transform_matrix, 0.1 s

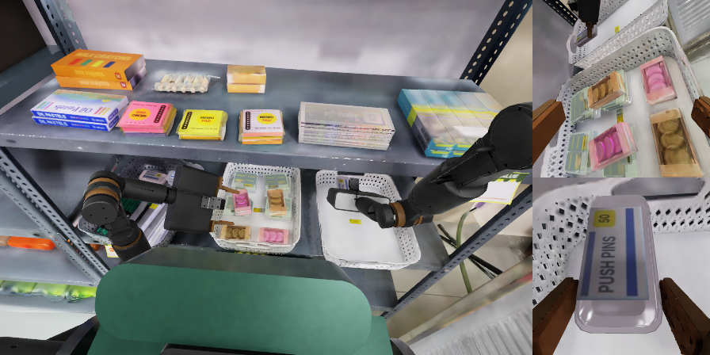R 526 -249 81, 76 2 -65, -2 -100 -5, 44. L 374 80 172, 29 -79 -54, -83 7 -55, 71. Camera -15 -17 697, 69 2 -72, 7 -100 4
right matrix: 0.651 -0.018 0.759 0.526 -0.046 -0.999 0.016 -0.249 0.757 -0.045 -0.651 0.081; gripper: 0.044
left matrix: -0.472 -0.833 0.289 0.374 -0.608 0.071 -0.790 0.080 0.638 -0.549 -0.540 0.172; gripper: 0.071

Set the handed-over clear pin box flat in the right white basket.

right matrix: 0.645 -0.029 0.764 0.529 -0.051 -0.999 0.005 -0.250 0.762 -0.042 -0.646 0.068; gripper: 0.030
left matrix: -0.473 -0.832 0.289 0.374 -0.609 0.071 -0.790 0.080 0.637 -0.550 -0.540 0.172
